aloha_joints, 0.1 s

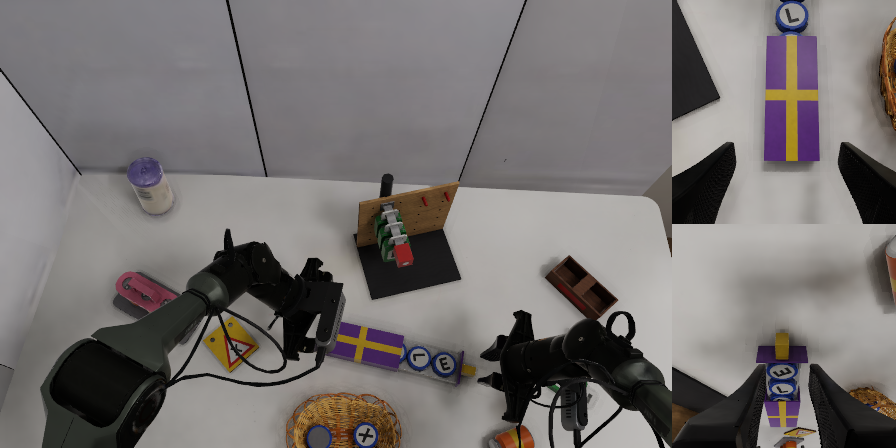R joints 0 98 -44 34 39 77, 279 -222 68, 8 37 -93, -98 19 -1, 33. L joints -25 121 -79 -38 51 100, 341 42 77, -7 -49 -87, -99 17 -1, 81. Camera 76 8 942, 46 3 -89, 5 -100 -1
[-0.433, 2.111, -1.372, -0.665, 0.884, 1.743, 0.81, -0.003, 1.718, -0.767, 0.592, 0.678, 1.346, 0.33]

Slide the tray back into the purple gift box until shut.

[-0.443, 2.128, -1.381, -0.669, 0.896, 1.741, 0.82, -0.003, 1.718, -0.767, 0.592, 0.678, 1.346, 0.33]
